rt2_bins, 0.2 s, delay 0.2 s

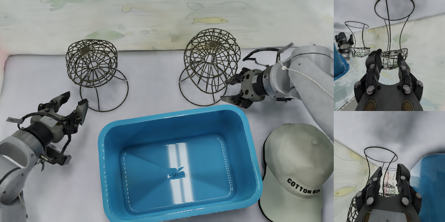R 562 -139 64, 17 53 -83, -98 12 -13, 40. L 513 239 149, 75 -47 -46, 52 86 -3, 40. Camera 239 29 919, 30 -1 -95, -2 -100 0

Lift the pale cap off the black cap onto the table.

0 123 121 126 111 124 152 170 127 128 128 129 128 128 171
